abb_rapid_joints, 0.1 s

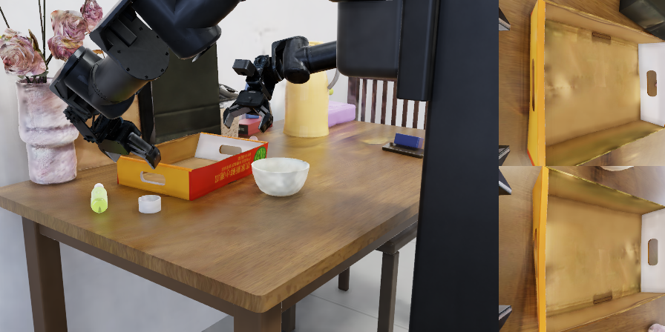R joints -29 -31 44 -68 5 1 69, 446 -134 75, -9 63 -77, 99 13 -1, 106. L joints -15 53 -37 -81 9 2 -60, 399 269 75, 7 -64 -76, -99 -11 0, 106. Camera -532 1043 395, 61 -75 -26, -78 -63 0
T_ROB_R: MoveAbsJ [-29.5,-31.1,44.0,-68.2,5.0,1.2,68.9], vmax, fine, tool0;
T_ROB_R: g_MoveTo 105.8;
T_ROB_L: MoveAbsJ [-14.7,52.7,-37.3,-81.1,8.7,1.6,-60.3], vmax, fine, tool0;
T_ROB_L: g_MoveTo 106.1;

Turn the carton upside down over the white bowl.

T_ROB_R: MoveAbsJ [-29.7,-30.8,43.9,-68.1,4.7,1.1,69.0], vmax, fine, tool0;
T_ROB_R: g_MoveTo 106.3;
T_ROB_L: MoveAbsJ [-14.8,52.7,-37.3,-81.1,8.7,1.6,-60.3], vmax, fine, tool0;
T_ROB_L: g_MoveTo 106.6;
